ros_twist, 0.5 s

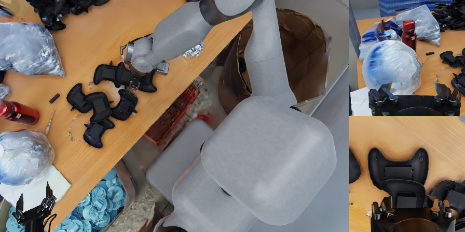R 481 -73 31, 23 15 -96, -56 83 0, 70. L 414 436 173, 75 -33 -58, -39 -92 2, 88. Camera 130 64 1108, 11 -13 -99, -74 -67 0

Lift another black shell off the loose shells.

right_twist: {linear: {x: 0.001, y: -0.001, z: 0.037}, angular: {x: 0.00, y: 0.00, z: 0.00}}
right_gripper: {position: 0.029}
left_twist: {linear: {x: 0.000, y: 0.000, z: 0.000}, angular: {x: 0.00, y: 0.00, z: 0.00}}
left_gripper: {position: 0.088}
